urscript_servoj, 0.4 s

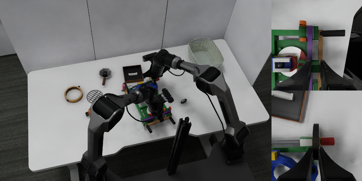R joints 33 128 -104 -8 57 26, 435 -56 81, 25 4 -97, 18 -98 0, 9. L joints -50 104 -65 -8 41 33, 212 -20 90, 5 -28 -96, -98 -18 0, 13. Camera -433 230 1231, 57 -12 -81, -21 -98 0
servoj([0.5823, 2.2261, -1.8124, -0.1444, 0.9934, 0.4485]) # right
rq_move(231) # right
servoj([-0.8757, 1.8148, -1.1413, -0.1447, 0.7093, 0.5684]) # left
rq_move(221) # left

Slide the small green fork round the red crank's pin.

servoj([0.5783, 2.2426, -1.8187, -0.1465, 0.9845, 0.4497]) # right
rq_move(255) # right
servoj([-0.8499, 1.8259, -1.1662, -0.1592, 0.7335, 0.6079]) # left
rq_move(255) # left
